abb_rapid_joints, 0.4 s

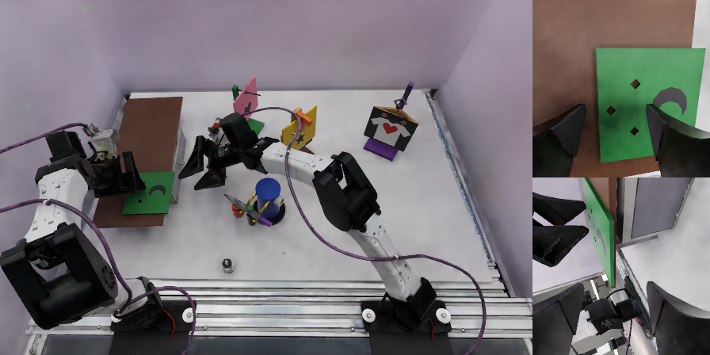R joints 46 141 115 -5 -44 64, 325 234 115, -7 92 -38, 7 -38 -92, 66. L joints 27 78 58 -39 23 14, 300 391 121, 59 -14 -79, 4 -98 20, 64. Camera -133 7 827, 54 2 -84, 1 -100 -3
T_ROB_R: MoveAbsJ [45.8,141.4,114.5,-5.0,-43.8,64.3], vmax, fine, tool0;
T_ROB_R: g_MoveTo 65.7;
T_ROB_L: MoveAbsJ [26.7,78.3,57.5,-38.8,23.1,14.4], vmax, fine, tool0;
T_ROB_L: g_MoveTo 64.2;

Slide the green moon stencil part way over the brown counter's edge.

T_ROB_R: g_MoveTo 66.4;
T_ROB_L: MoveAbsJ [24.1,77.0,56.7,-38.5,20.3,10.8], vmax, fine, tool0;
T_ROB_L: g_MoveTo 63.7;
